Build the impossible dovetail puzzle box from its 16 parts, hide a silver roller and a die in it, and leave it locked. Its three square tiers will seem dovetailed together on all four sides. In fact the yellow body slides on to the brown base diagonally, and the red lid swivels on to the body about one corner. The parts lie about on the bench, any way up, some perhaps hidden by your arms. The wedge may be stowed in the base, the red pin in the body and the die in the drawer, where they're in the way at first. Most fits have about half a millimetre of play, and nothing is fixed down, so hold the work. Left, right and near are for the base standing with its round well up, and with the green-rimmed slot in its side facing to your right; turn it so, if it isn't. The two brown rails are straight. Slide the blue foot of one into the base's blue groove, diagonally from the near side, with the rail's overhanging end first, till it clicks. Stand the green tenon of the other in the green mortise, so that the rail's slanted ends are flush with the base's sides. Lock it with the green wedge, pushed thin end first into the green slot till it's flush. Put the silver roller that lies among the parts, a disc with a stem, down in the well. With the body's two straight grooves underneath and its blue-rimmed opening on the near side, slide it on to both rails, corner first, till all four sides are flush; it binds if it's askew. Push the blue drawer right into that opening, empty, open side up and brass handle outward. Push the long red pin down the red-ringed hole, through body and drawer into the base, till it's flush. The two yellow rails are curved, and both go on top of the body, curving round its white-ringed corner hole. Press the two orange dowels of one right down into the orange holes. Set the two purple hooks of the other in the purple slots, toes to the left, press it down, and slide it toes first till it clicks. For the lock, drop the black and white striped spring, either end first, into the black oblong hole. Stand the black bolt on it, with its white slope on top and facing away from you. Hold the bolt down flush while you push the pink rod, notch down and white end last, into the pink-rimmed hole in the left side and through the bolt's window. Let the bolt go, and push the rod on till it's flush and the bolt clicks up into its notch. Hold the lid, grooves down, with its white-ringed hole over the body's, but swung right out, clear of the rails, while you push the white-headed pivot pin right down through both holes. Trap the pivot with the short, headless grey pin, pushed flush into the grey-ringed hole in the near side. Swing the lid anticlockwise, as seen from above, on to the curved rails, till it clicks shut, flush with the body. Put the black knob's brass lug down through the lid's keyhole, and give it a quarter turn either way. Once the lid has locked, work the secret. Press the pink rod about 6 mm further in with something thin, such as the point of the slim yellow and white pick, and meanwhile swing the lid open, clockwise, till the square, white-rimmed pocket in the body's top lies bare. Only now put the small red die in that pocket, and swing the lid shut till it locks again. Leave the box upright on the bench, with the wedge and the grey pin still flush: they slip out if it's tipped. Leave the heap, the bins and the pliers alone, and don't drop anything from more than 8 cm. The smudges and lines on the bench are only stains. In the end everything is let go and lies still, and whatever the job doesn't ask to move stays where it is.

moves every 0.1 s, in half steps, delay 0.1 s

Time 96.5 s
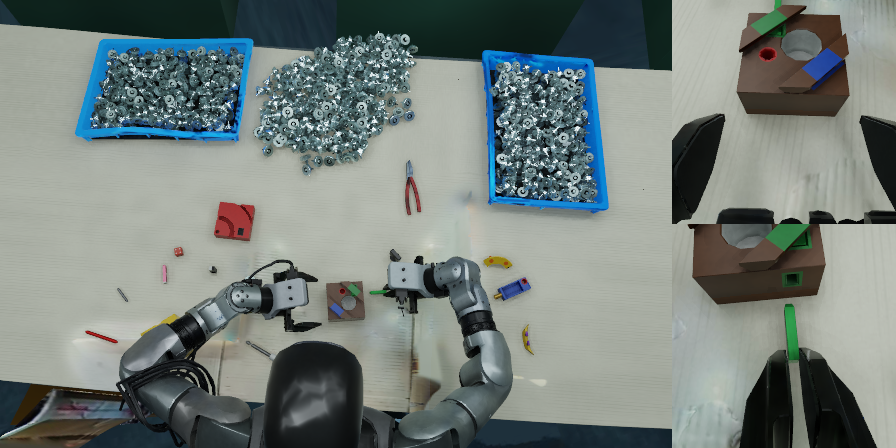C572 R525787308430572496502507600006e561738265 L493782302582557507508501400081e425736269

R493488511504500504495
R493490509
R493488511
R493488511 L510506501
R493488511 L522514502500502498500
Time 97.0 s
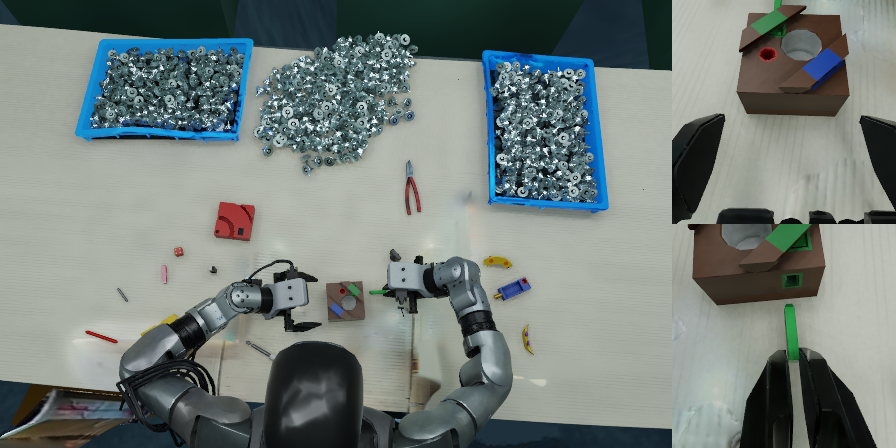C572 R525787308430571496502507600006e561738265 L493782302582557507508501400081e425736269

R493488511 L520518502
R493488511 L508516505
R493488511 L504510504
R493488511 L504508504
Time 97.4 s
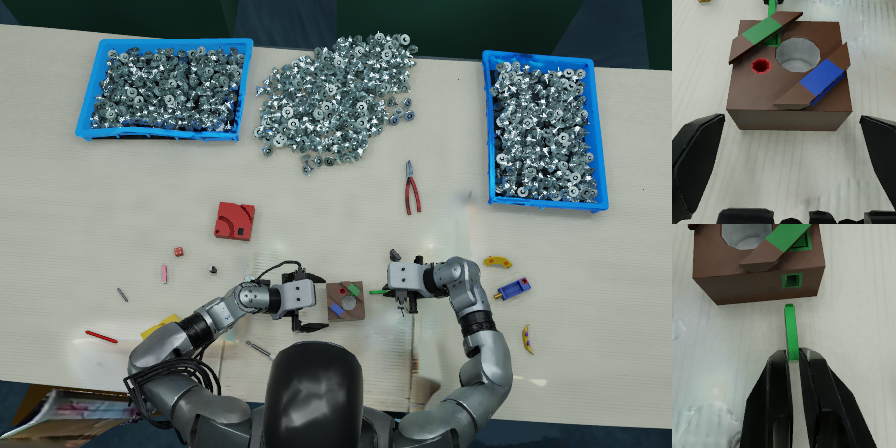C572 R525787308430571496502507600006e561738265 L497784302583556505506501400081e428739270

R493488511 L508514503
R493488511 L512516503
R493488511 L512516503
R493488511 L508512503
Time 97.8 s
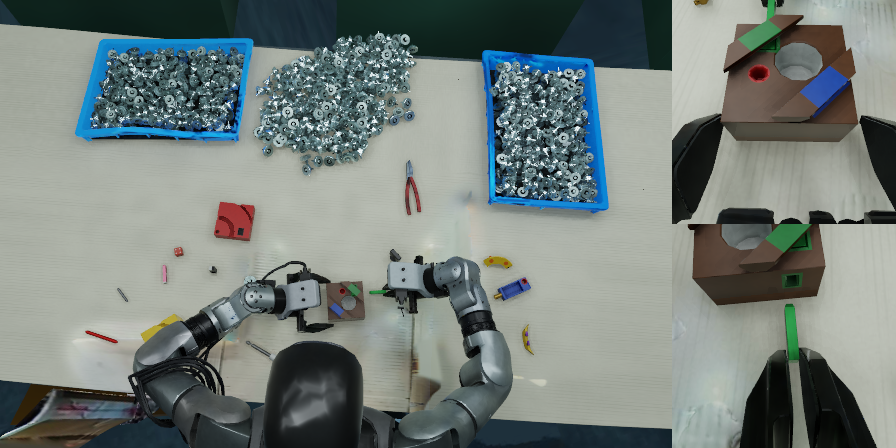C572 R525787308430571496502507600006e561738265 L499785302583555505506501400081e429740271

R493488511 L506512503
R493488511 L506512503
R493490509 L506512503
R495494506 L506512503
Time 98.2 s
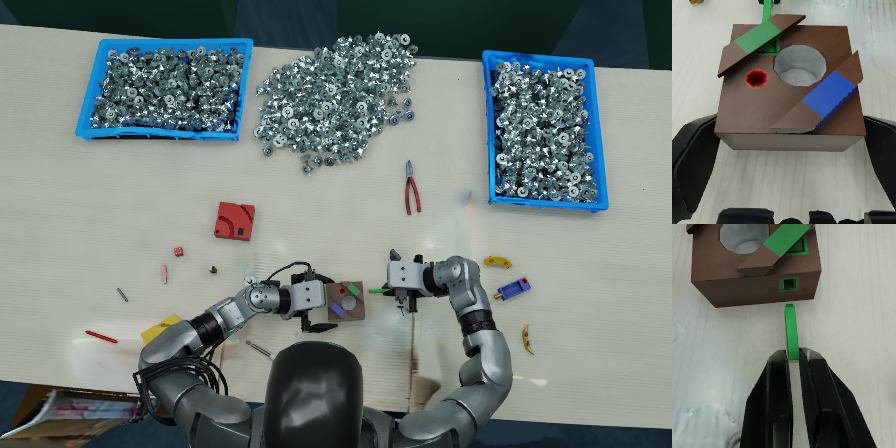C572 R524787308430571497502507600006e561738265 L501787302583556506506501400081e431742272

R496496504 L504508502
R496496502 L500506502
R496496502 L498504502
R496496502
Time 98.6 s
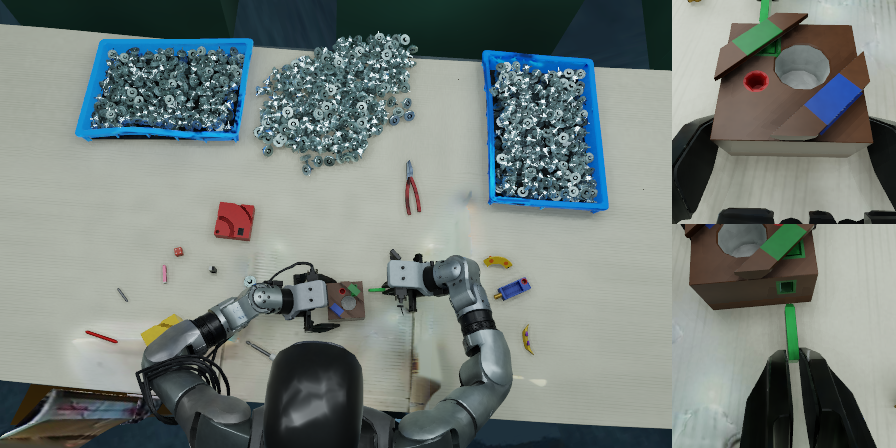C572 R524786309430571497502506600006e561738265 L502788302583556506507501400081e432742272

R498498502
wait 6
L500500500500500500460
L500500500500500500460
L500500500500500500460
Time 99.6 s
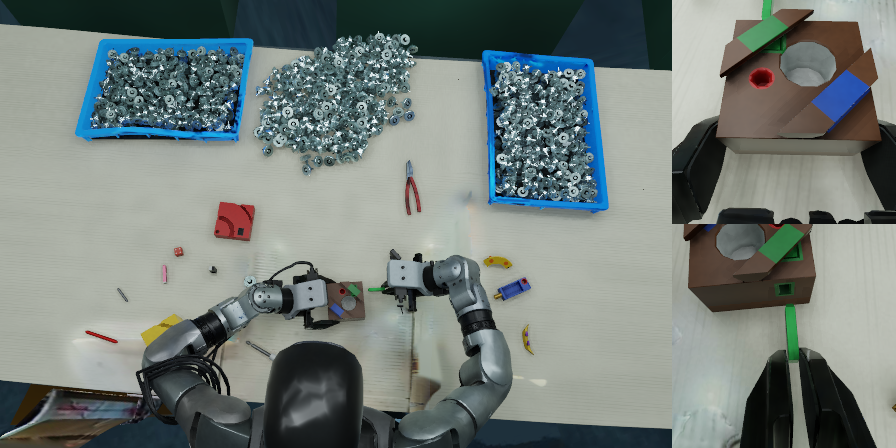C572 R524786309429571497502506600006e561738265 L502788303582556507507501400072e432742272

L500500500500500500460
L500500500500500500460
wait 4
R496500498494500501496
R494500497490500501496
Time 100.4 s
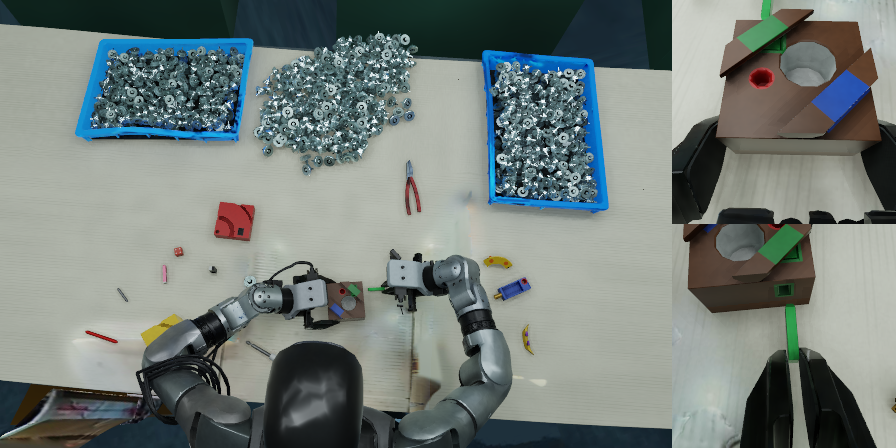C572 R524786309429570497502506600006e560738266 L502788303582556507507501400072e432742272

R492500495486500501496
R493504493484500499496
R495504492488500499496
R499506494494500499496
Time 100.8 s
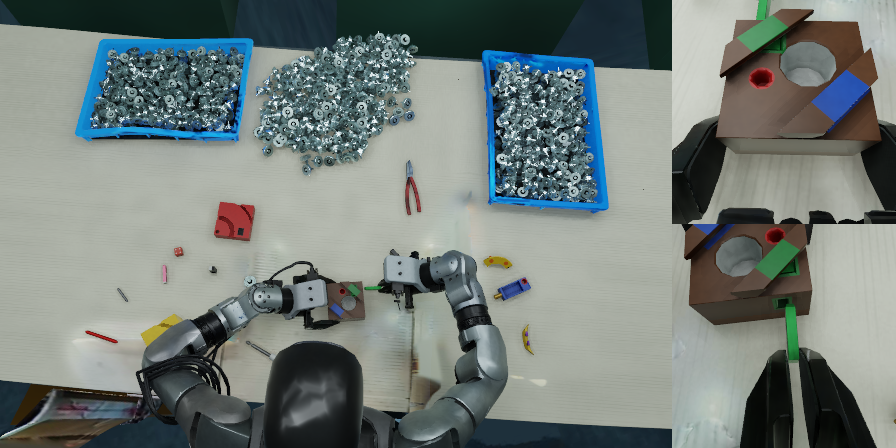C572 R522785309428569493502511599005e559738267 L502788303582556507507501400072e432742272

R501504494
R501504494
R501504494
R504504496
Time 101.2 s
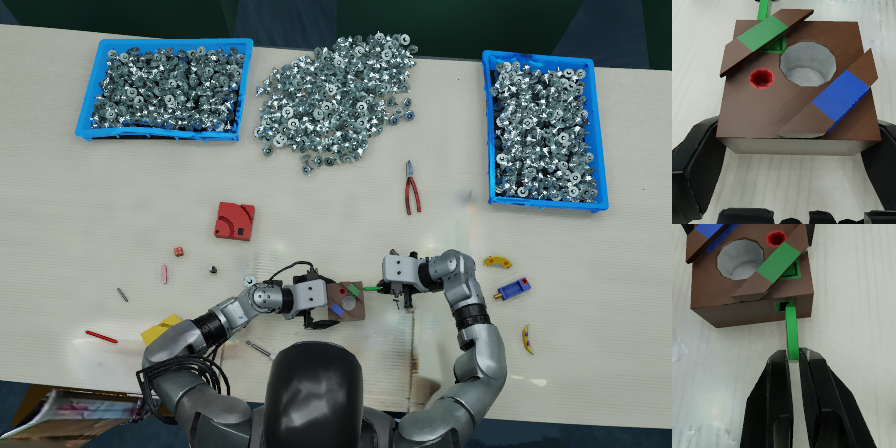C572 R522785309428569493502512599005e559738268 L502788303582556507507501400072e432742272

R504504496
R504504496
R504504496
R504504496
R504504496
R504504496
R504504496
R504504496
R502504498
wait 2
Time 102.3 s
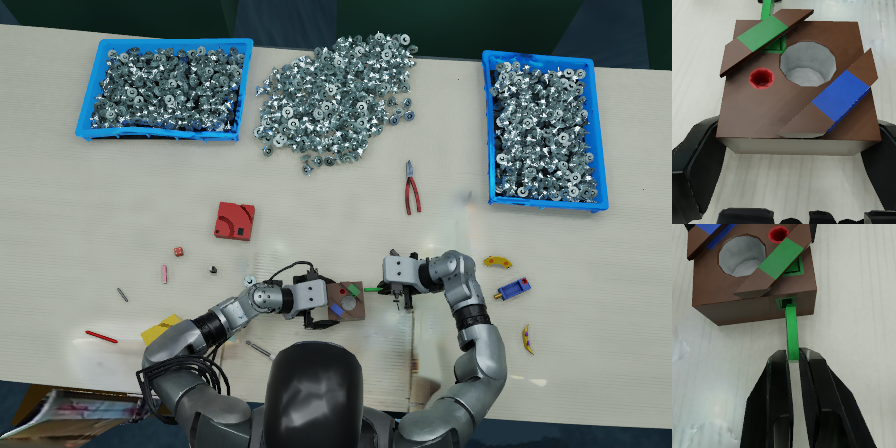C572 R522786309429570492502513599005e559738267 L502788303582556507507501400072e432742272

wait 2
R502500498510492499496
R504498498520486498496
R504498500518488498496
R502498502510494499496
hold
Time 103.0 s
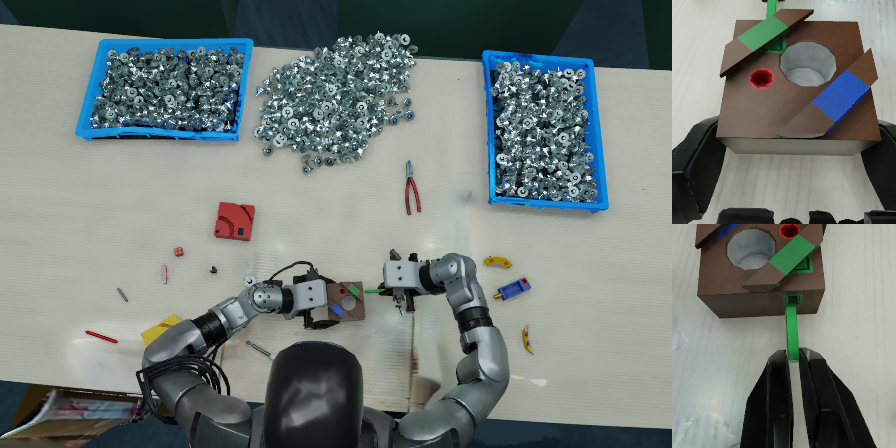C572 R522786308429570493497506600005e560738267 L502788303582556507507501400072e432742272

hold
hold
hold
R504502502498502498496
R504502502494502497496
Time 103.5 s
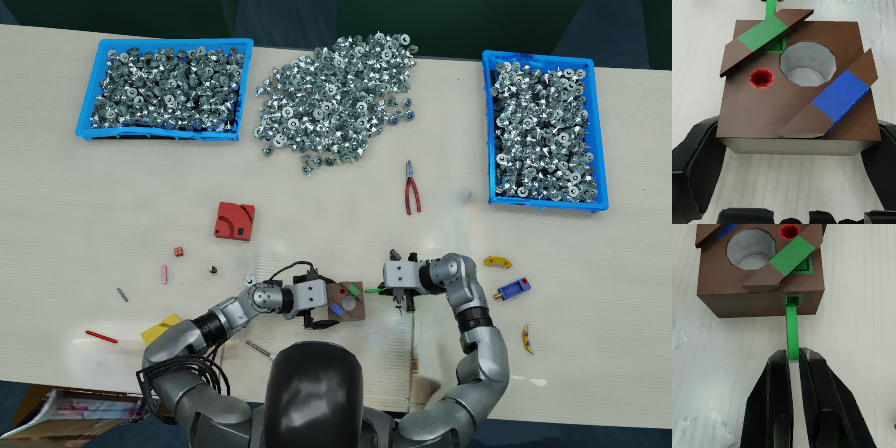C572 R522786308429570494496505600005e560738267 L502788303582556507507501400072e432742272

R502502500494502497496
hold
hold
hold
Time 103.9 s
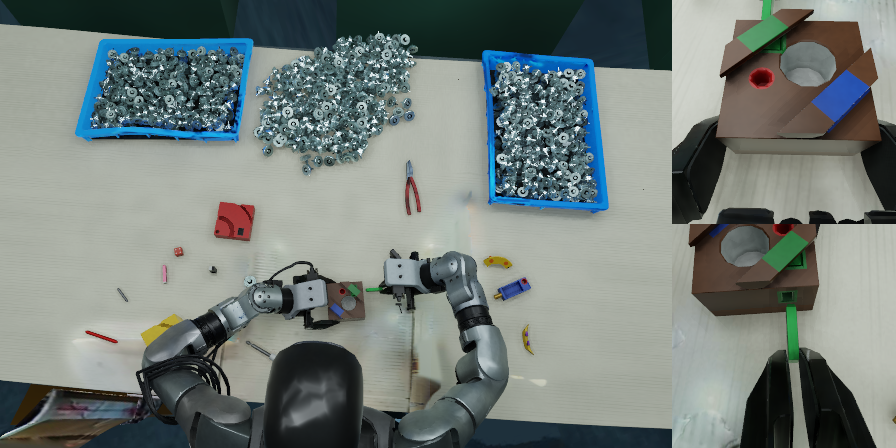C572 R523786309430571493498507600005e559738267 L502788303582556507507501400072e432742272

hold
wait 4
R498498500498500500496
R494496501496502500496
R492498501
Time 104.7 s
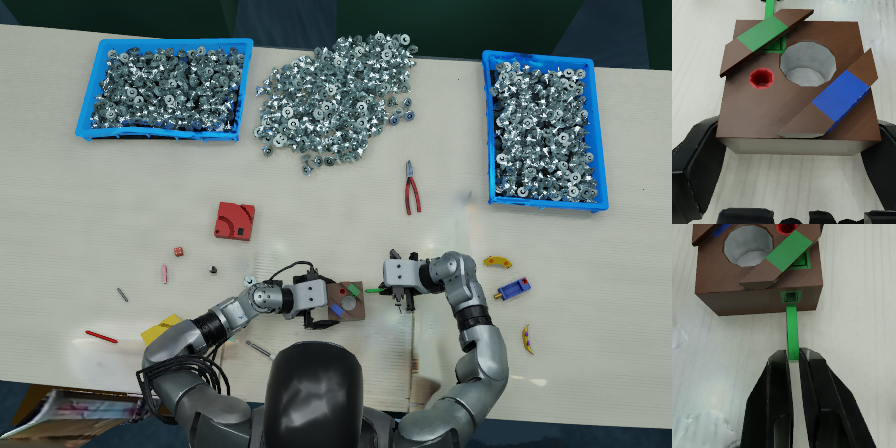C572 R523786308430571492498509600005e559738267 L502788303582556507507501400072e432742272

R490498499
R488498501
R488498501
R486498501
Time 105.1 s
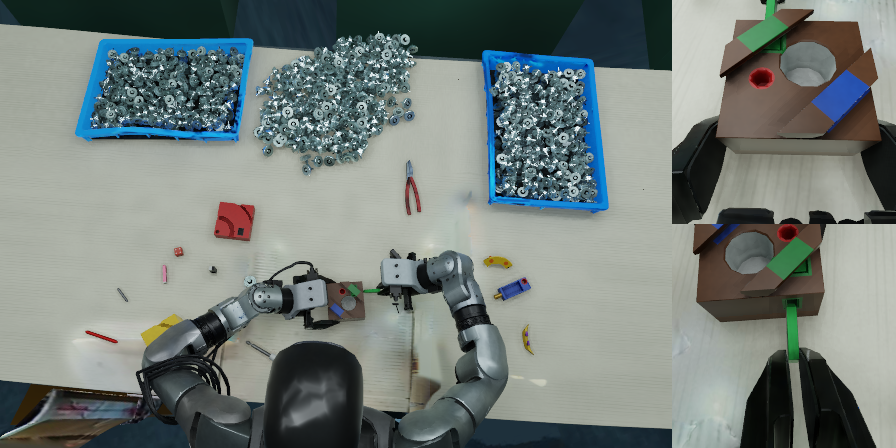C572 R522786308430571491498510599005e559738267 L502788303582556507507501400072e432742272

R484498501e501490506
R484498499e501490506
R484500497
R480498500
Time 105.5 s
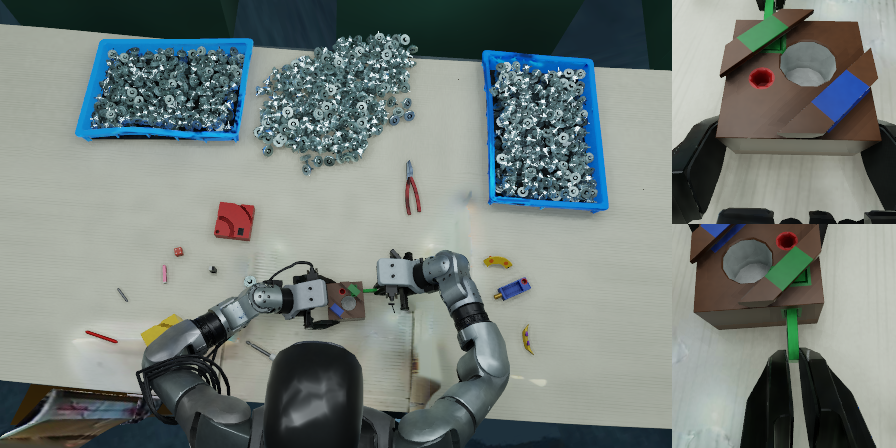C572 R520786308431572492498510599005e560737268 L502788303582556507507501400072e432742272

R478498500
R500500500500500500496
R500500500
hold
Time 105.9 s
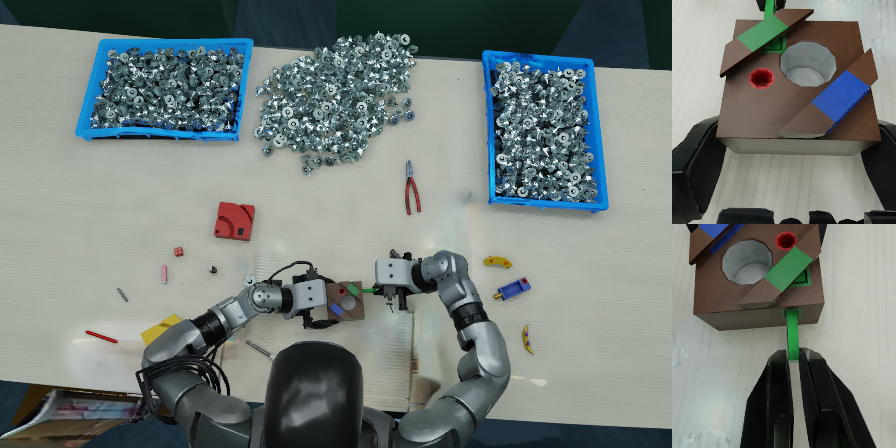C572 R520786308432573492499510599005e560736268 L502788303582557507507501400072e432742272

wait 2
R496498500
R494496501
R490496499
R488496499
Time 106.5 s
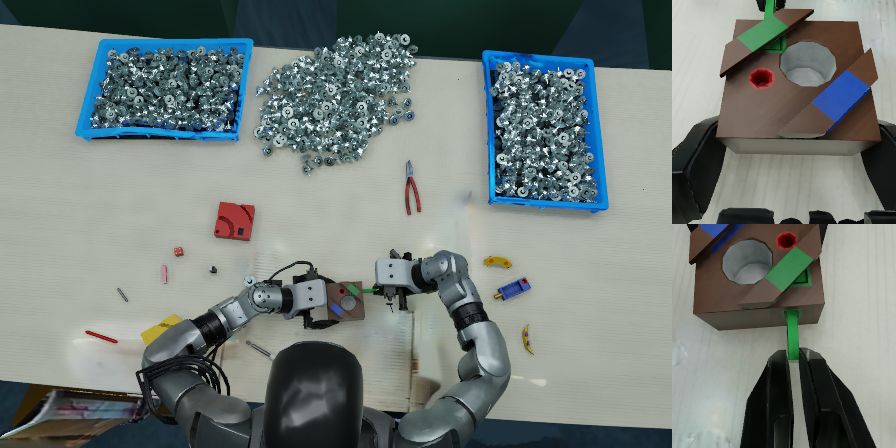C572 R520786308432573492499510599005e560736268 L502788303582557507507501400072e432742272

R488496499
R490496499
R490496499
R490496499
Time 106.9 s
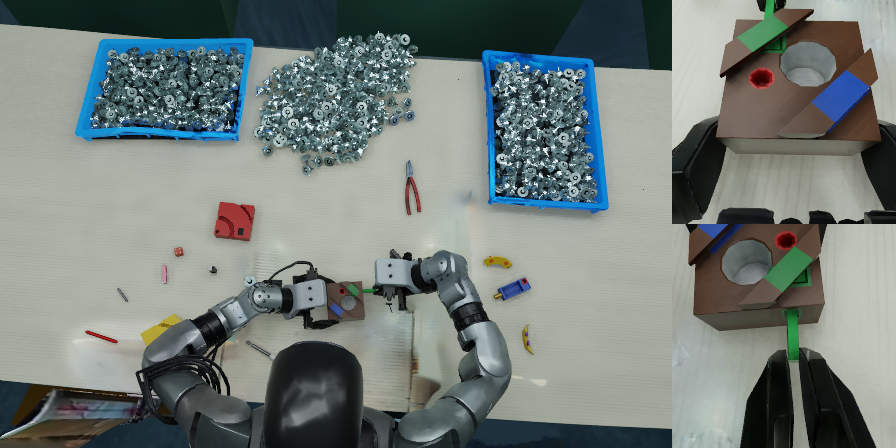C572 R520786308433573492499510599005e560736268 L502788303582557507507501400072e432742272

R490496501
R490498499
R490496499
R490496499
R490496499
R490496501
R490498499
R484498499500500502507
R480496500
R478498500
R474498498
R470498499502498506500
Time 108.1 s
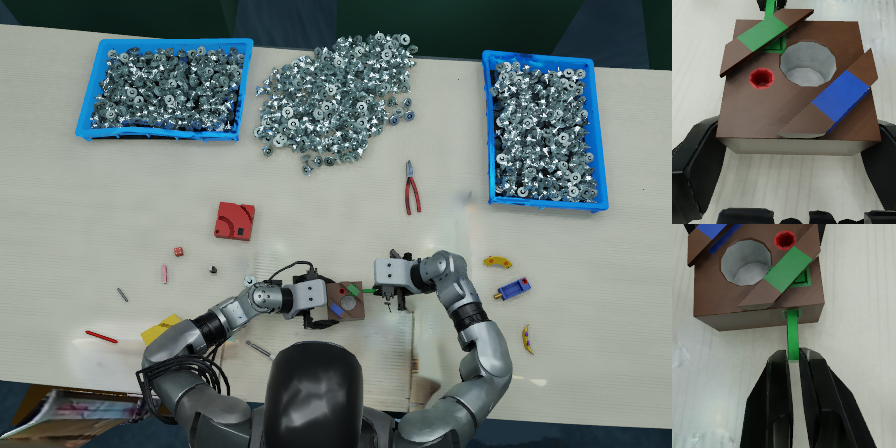C572 R520786308434574492501511599006e560736268 L502788303582557507507501400072e432742272

R470496499502496506500
R500500500500500500500
L504500498
R496500500 L504500498
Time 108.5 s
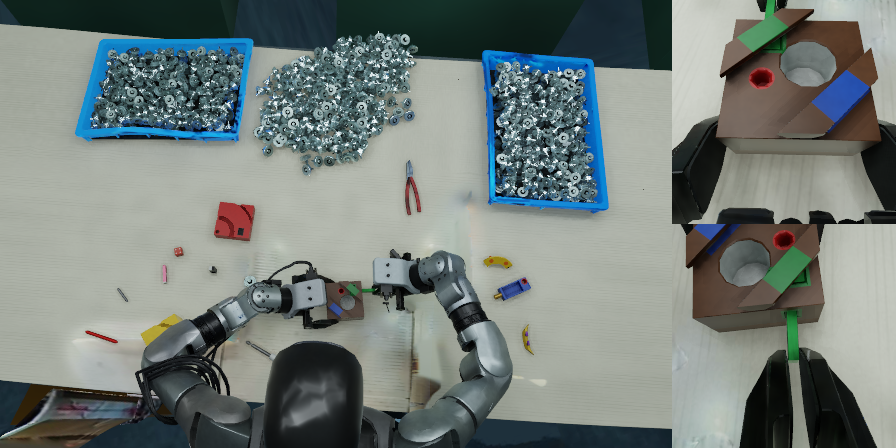C572 R519786308434575493502511599006e560736268 L501788303582557507508501400072e432742272

R496500500 L502500498
R496502500 L502500496
R498502500 L504500498
R496502498 L504500498
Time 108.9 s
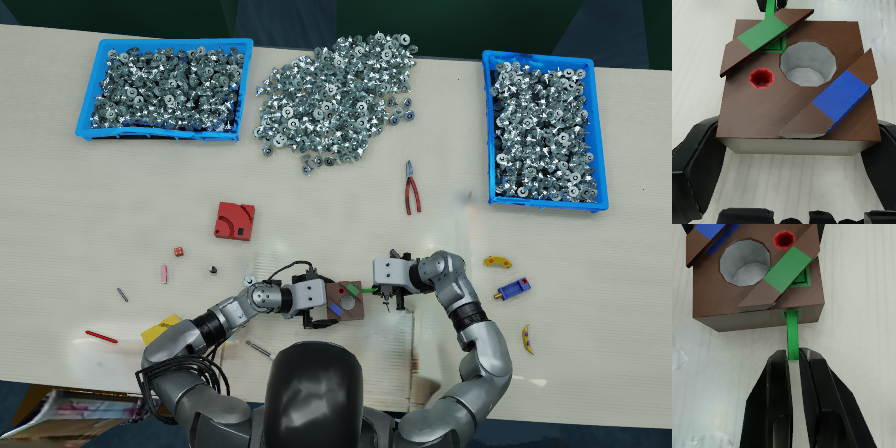C572 R519786308434575493501511599006e560736268 L501788303582557507508501400072e432742272

R492500497 L504500496
R490498497 L502500496
R488496499 L504500496
R486498501 L504500498
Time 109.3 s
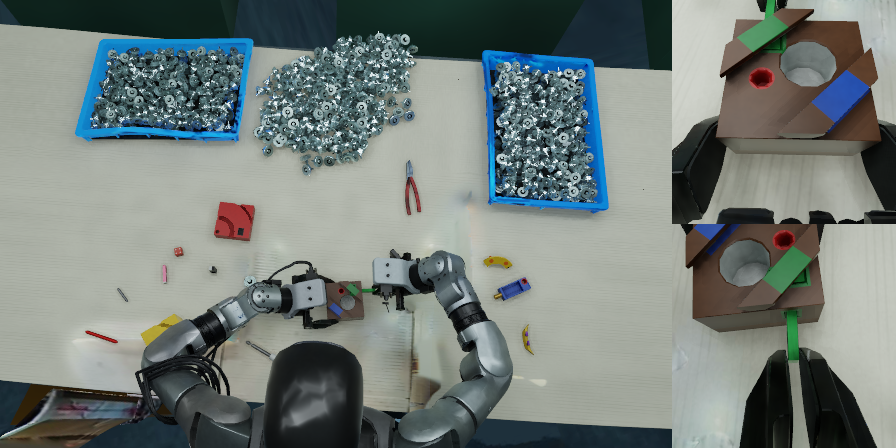C572 R519786308434575493502511599006e560736268 L501788303582557507508501400072e432742272

R482500502 L504500496
R482502500 L502500496
R482504498 L504500498
R480502498 L504500498
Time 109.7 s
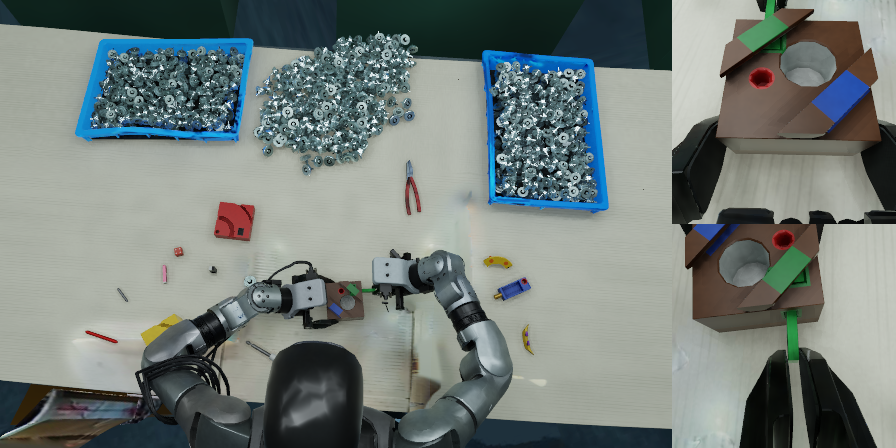C572 R519786308435575493502512599006e560736268 L501788303582557507508501400072e432742272

R480500496 L502500496
R480500498 L502500496
R480498500 L504500496
R480500500 L504500496
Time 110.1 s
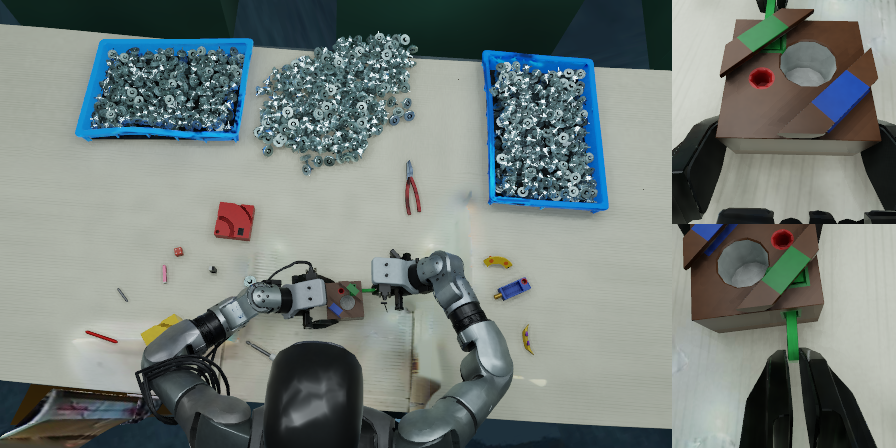C572 R519786308435576493503512599006e560736268 L501788303582557507508501400072e432742272

R480500498 L504500496
R480500498 L504500496
R480498498 L504500496
R480498498 L504500496
R480500498 L504500496
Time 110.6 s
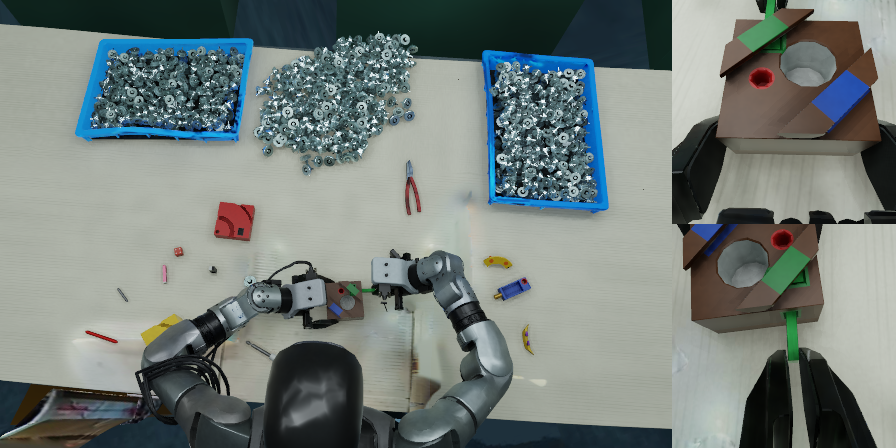C572 R519786308435576493503512599006e560736268 L501788303582557507508501400072e432742272

R482500498502496504500 L504500496
R482498498502496504500 L504500496
R488500499502496504500 L504500496
R498502500502496506500 L504500496
R494500499501496506500 L504500496
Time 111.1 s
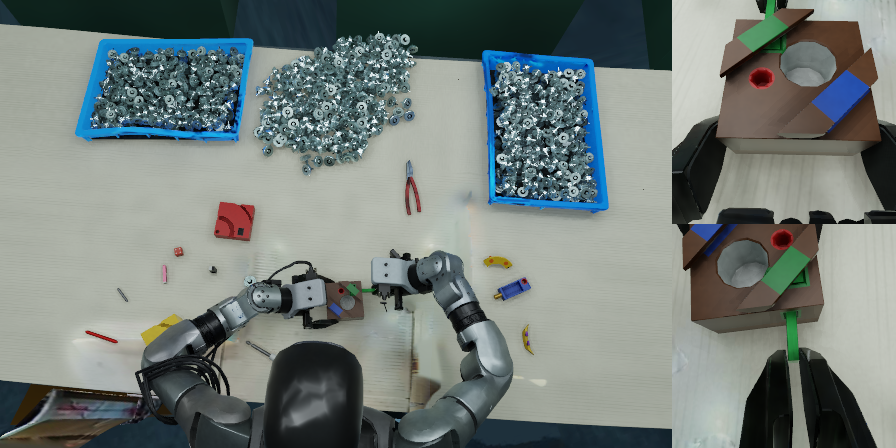C572 R519786308435576493503511599006e560736268 L501788303582557507508501400072e432742272

R490498495 L504500496
R488496497 L504500496
R486494499 L504500496
R484496499 L504500496
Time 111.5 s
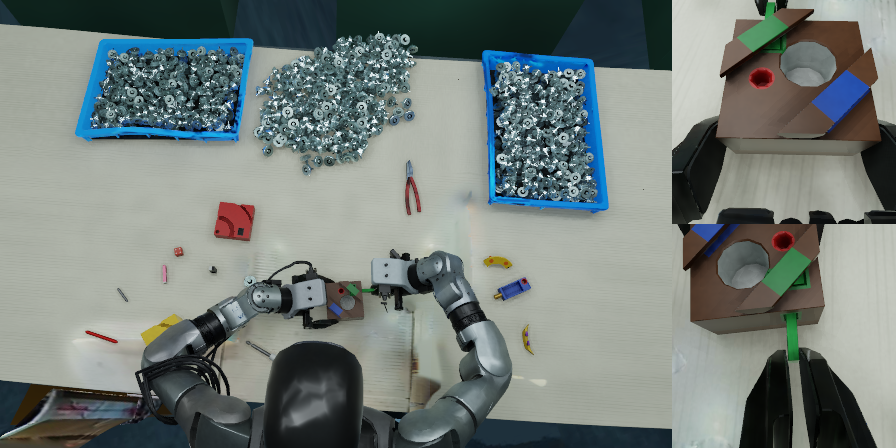C572 R519786308435575493502511599006e560736268 L501788303582557507508501400072e432742272

R482498502 L504500498
R480500500 L504500498
R480500498 L504500496
R478498496
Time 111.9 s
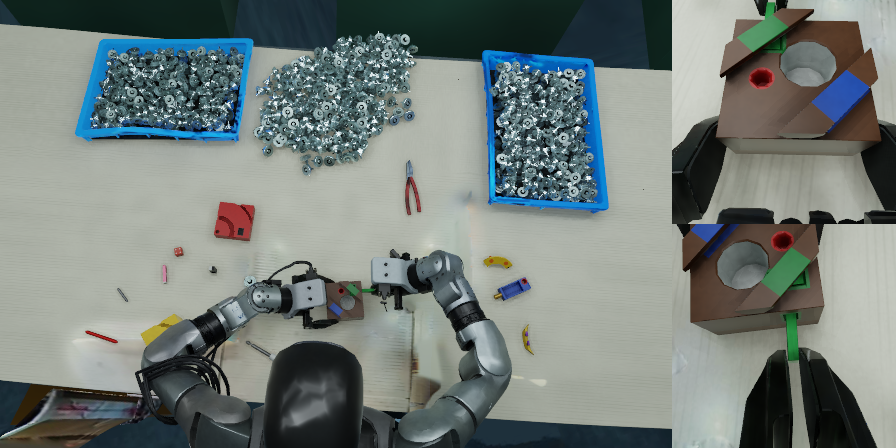C572 R519786308435575493503512599006e560736268 L501788303582557507508501400072e432742272

R477496494 L504500498
R478496496 L504500496
R478498498502496506500 L504500496
R478498498502496506500 L504500498
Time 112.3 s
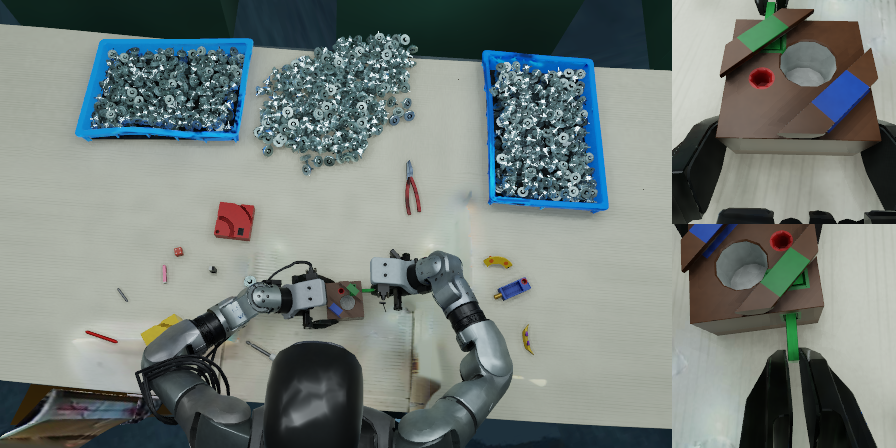C572 R519786308436576493504512599006e560736268 L501788303582557507508501400072e432742272

R478498498502496506500 L504500498
R478498498502496506500 L504500498
R478498498502496506500 L502500498
R478498498502496506500
R478498498502496506500
R478498498502496506500 L504500498
R478498498502496506500 L504500498
R482498500508490505500 L504500498
R486498501515484507500 L504500498
R490498503519480506500 L504500498
R502500504518482504500
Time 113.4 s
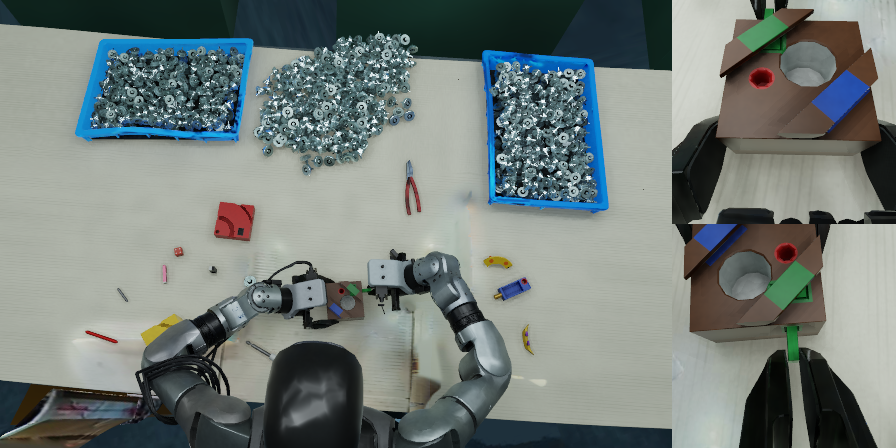C572 R517786308434575493498507600006e560736268 L502788303582557507508501400072e432742272

R506502503512490501500
R500502504506496499500
R496502502
R494502502
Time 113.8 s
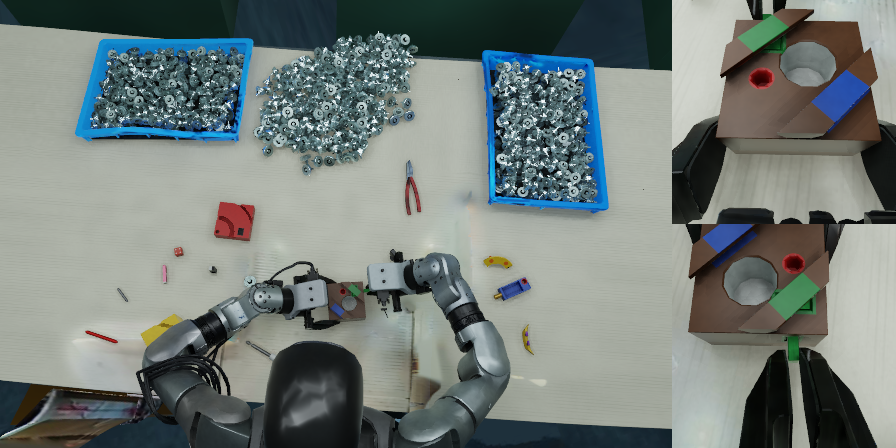C572 R516786308433574493491501600006e560737268 L502788303582556507507501400072e432743272

R492500503
R490500503
R490500503
R488500501
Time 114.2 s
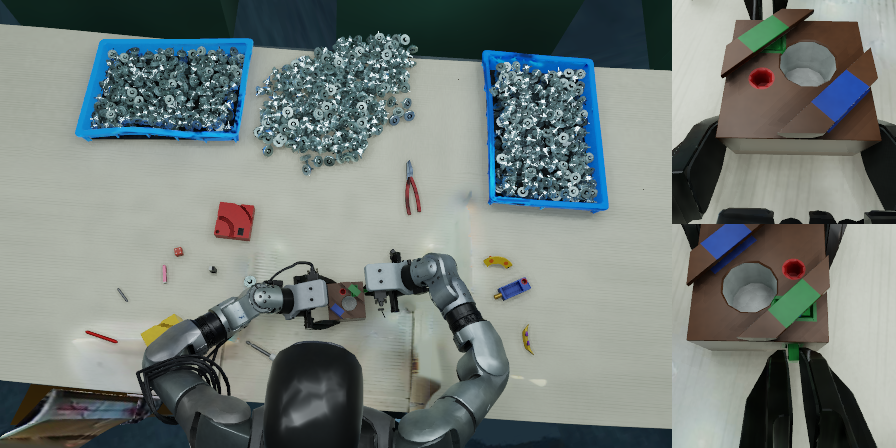C572 R515786308433574493492502600006e559737268 L502788303582556507507501400072e432743272

R488500503
R492500503
R494500502
R494500502
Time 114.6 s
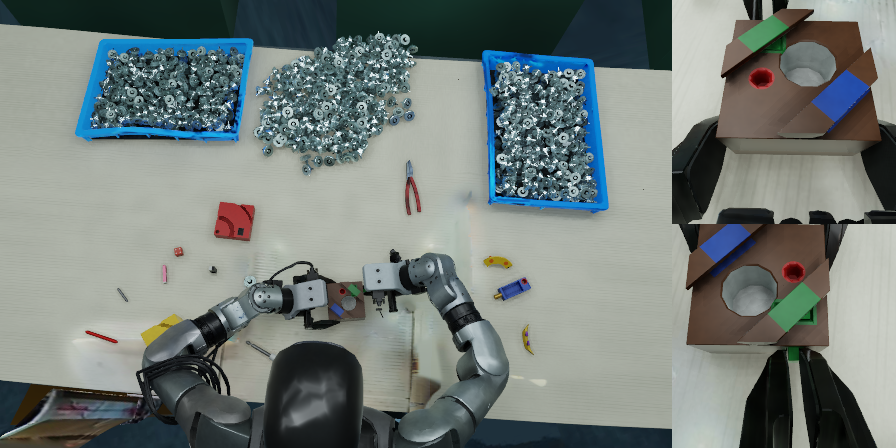C572 R515786308434575493492502600006e559737268 L502788303582556507507501400072e432742272

R494500502
R494500502
R494500502
R494500502
R496498500502500500490
R498496500
R498496500502500502514
R498498500502500502511
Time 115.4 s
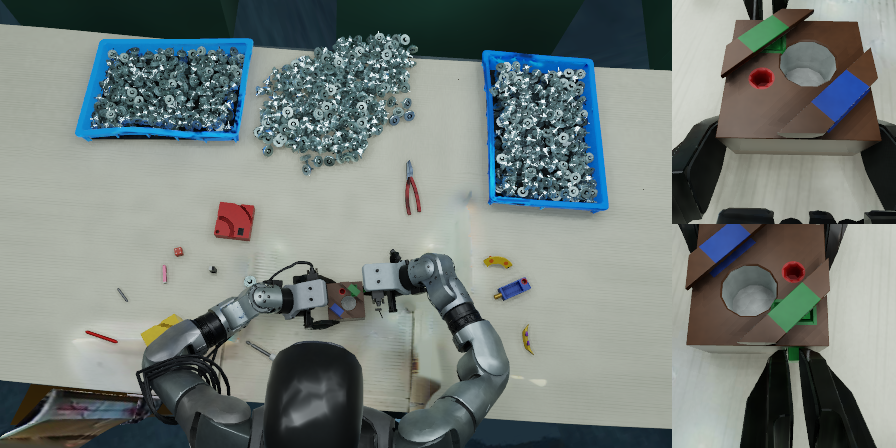C572 R515786308434575494492502600006e559737268 L502788303582556507507501400072e432742272

R498496500502500502508
R496496500
R498496502
R498496500
